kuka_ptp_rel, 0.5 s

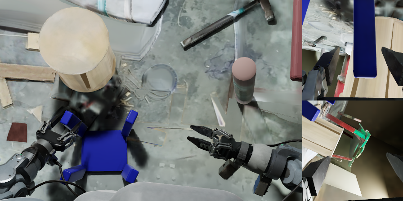R joints -38 28 -63 91 -82 -15 55, 249 -58 284, 27 96 1, -48 12 87, 82. L joints 95 -25 8 -99 123 23 6, 272 283 130, 72 -36 -60, 30 93 -20, 61. Camera 106 31 1441, 18 2 -98, 10 -99 0

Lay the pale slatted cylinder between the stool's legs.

R: PTP_REL {A1 1.49, A2 6.10, A3 0.82, A4 -2.32, A5 2.92, A6 2.95, A7 -9.30}
R: GRIP(99.5)
L: PTP_REL {A1 10.47, A2 12.11, A3 -0.89, A4 -5.24, A5 -5.68, A6 11.13, A7 0.13}
L: GRIP(56.1)
